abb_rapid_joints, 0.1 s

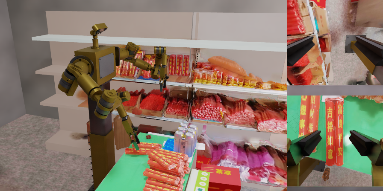R joints -32 52 7 -114 41 83 75, 385 -267 60, 36 11 -93, 29 -96 -1, 67. L joints 34 50 -63 -113 -78 135 -68, 348 476 222, -1 -2 -100, -2 -100 2, 91. Camera 932 -1680 984, -32 88 -34, 94 34 0
T_ROB_R: MoveAbsJ [-31.6,51.9,6.8,-114.1,40.9,83.1,74.7], vmax, fine, tool0;
T_ROB_R: g_MoveTo 66.7;
T_ROB_L: MoveAbsJ [34.2,49.8,-63.2,-113.3,-77.8,134.5,-68.5], vmax, fine, tool0;
T_ROB_L: g_MoveTo 90.8;

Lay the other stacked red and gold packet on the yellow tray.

T_ROB_R: MoveAbsJ [-31.8,52.9,4.7,-112.3,40.1,81.3,75.5], vmax, fine, tool0;
T_ROB_R: g_MoveTo 68.0;
